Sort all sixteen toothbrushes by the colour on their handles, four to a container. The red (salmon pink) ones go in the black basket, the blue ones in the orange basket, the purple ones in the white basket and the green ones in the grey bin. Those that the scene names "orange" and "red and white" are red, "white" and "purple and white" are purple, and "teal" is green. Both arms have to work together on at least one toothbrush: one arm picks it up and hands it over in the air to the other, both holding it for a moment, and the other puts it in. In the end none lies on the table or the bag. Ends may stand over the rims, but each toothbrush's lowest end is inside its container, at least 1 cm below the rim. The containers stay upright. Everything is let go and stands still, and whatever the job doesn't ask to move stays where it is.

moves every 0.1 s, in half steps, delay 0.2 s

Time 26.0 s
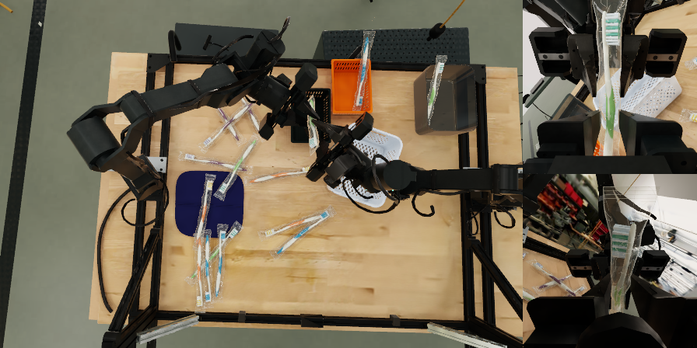C584 R520660294424491564552433553019 L526668298585534459447565446018

R501498502500500500483
R503500501500500500483
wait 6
L500498500500500500525
L500498500500500500525
L500502500499500503521
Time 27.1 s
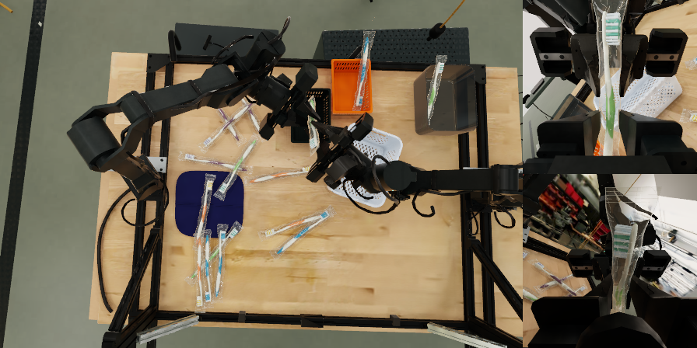C584 R520661294424492564552433553017 L527668298585534459448566446019

R496502497
hold
L501496502
hold
R506502494 L488496507
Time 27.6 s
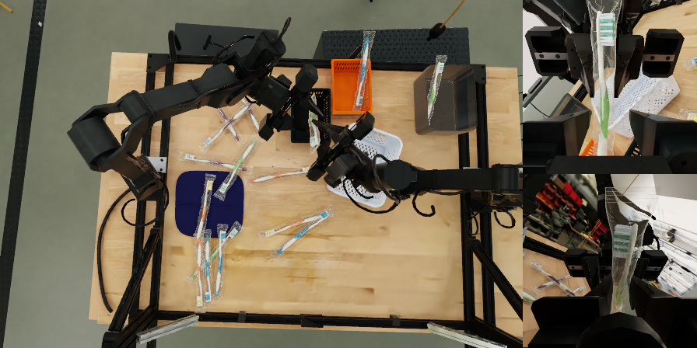C584 R521660295424491565553434553017 L526668298584535458447565446042

R513502490 L475492512
R539500496494504494490 L448498513508500507500
R562496504488508491490 L428508510515502515500
R593494526477516483490 L417540491535510533500
R612494545469522478490 L417570471550516548500
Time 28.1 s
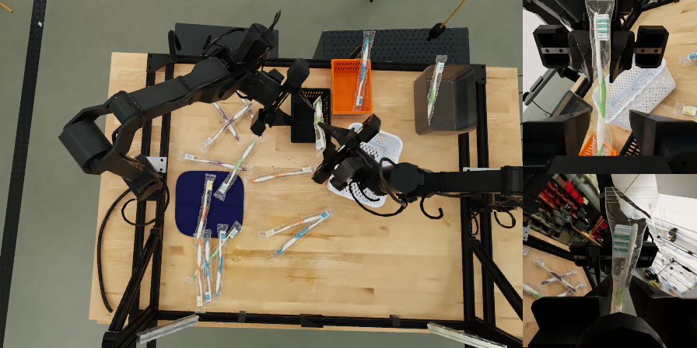C584 R526660294425494566552433554017 L519667300583538460445565448042

R623494557462528478490 L419584461558528555500
R625502556456530479490 L423584461558534555500
R628508557451532482490 L428580462555542554500
R628510557450534484490 L432578465555548554500
R627516555448540488490 L435572465550554552500
